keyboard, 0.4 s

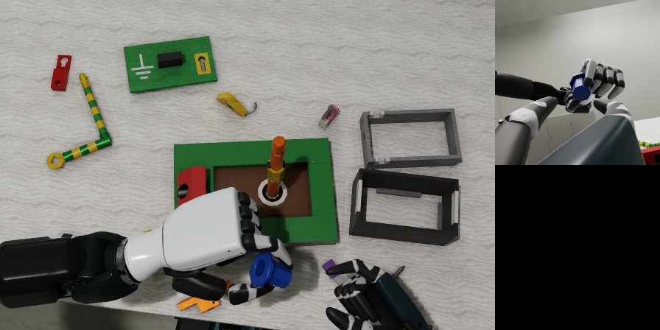R 100 795 122, -87 -48 13, 6 16 98, 40, tips -6 62 201, 1 117 198, -12 80 139, -35 88 135, -57 99 133. L 39 779 138, 81 44 -40, 59 -65 48, 26, tips -15 84 185, -7 163 173, 5 111 123, 28 117 119, 51 127 115. Camera 1006, 0 94 33, 100 0 0

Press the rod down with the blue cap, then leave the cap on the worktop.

R> a12 f7 s1 k9 q2 j13 z6 L> a1 w1 x26
